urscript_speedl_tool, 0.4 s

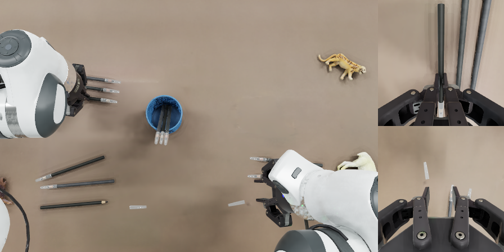R 171 770 -53, -30 95 -2, -7 0 100, 40. L -265 858 181, 5 100 -2, 14 1 99, 7. Camera 883, 1 99 12, 100 -1 0

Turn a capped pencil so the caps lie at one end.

speedl(in_tool([0.000, 0.000, 0.000, 0.00, 0.00, 0.00]), a=5) # right
rq_move(138) # right
speedl(in_tool([-0.001, 0.001, 0.000, 0.00, 0.00, 0.00]), a=5) # left
rq_move(255) # left
